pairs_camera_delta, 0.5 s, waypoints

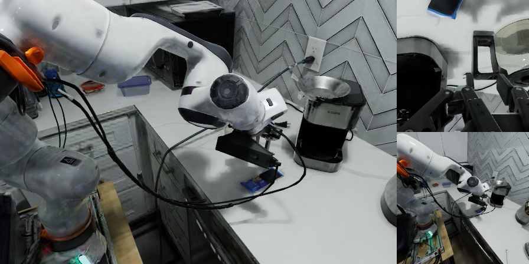R 190 7 782, 40 24 88, -84 -30 46, 35. Camera 602, -2 -81 -58

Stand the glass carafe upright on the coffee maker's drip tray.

position x=+41 y=+32 z=+72 rotation rx=+5.1 ry=+2.6 rz=-2.2
